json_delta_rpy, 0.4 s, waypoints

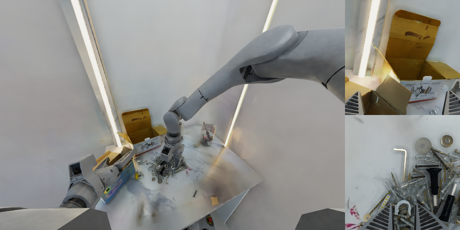R 267 21 35, 0 1 -100, 43 90 1, 31. L 211 268 188, 93 2 -37, 14 -94 30, 119. Base. Camera -119 24 603, 86 0 -51, 0 -100 0

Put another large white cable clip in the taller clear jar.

{"right": {"position": {"x": -0.9, "y": 0.4, "z": -11.7}, "rotation": {"roll": 0.0, "pitch": 0.1, "yaw": 0.1}}, "base": {"forward": 0.0, "left": -0.3, "turn_left": 0.0}}
